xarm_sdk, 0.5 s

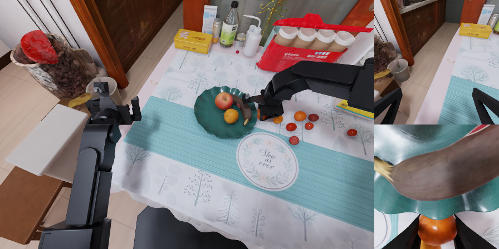R 579 -277 17, 0 0 -100, 99 -12 0, 37. L 559 235 140, 94 0 -34, 0 -100 0, 99. Base. Camera 217 23 568, 50 0 -87, 0 -100 0
right.set_servo_cartesian([578.9, -276.9, 17.4, -180.0, 0.2, 83.3])
right.set_gripper_position(318)
left.set_servo_cartesian([559.1, 234.9, 140.2, 179.7, -70.0, 0.5])
left.set_gripper_position(841)
base.move(0.0, 0.0, 0.0)

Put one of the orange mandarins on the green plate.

right.set_servo_cartesian([587.7, -291.0, 45.3, -179.7, 1.5, 82.5])
right.set_gripper_position(275)
left.set_servo_cartesian([559.1, 234.9, 140.0, 179.6, -69.9, 0.6])
left.set_gripper_position(840)
